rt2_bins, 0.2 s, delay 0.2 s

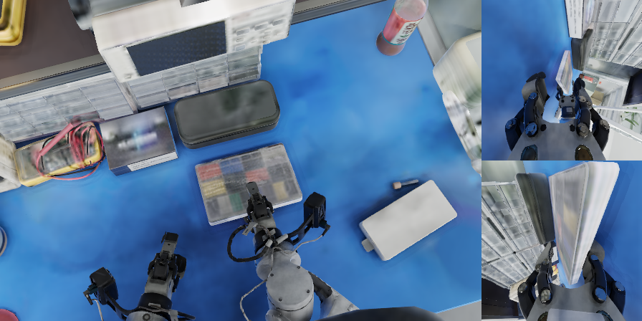R 401 -71 37, 87 0 -49, -49 -1 -87, 51. L 332 107 85, 80 -34 -50, 46 -19 87, 50. Camera 204 7 973, 28 -7 -96, -26 -97 0

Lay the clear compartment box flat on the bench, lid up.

0 128 128 126 128 128 128 147 128 128 128 128 128 128 148
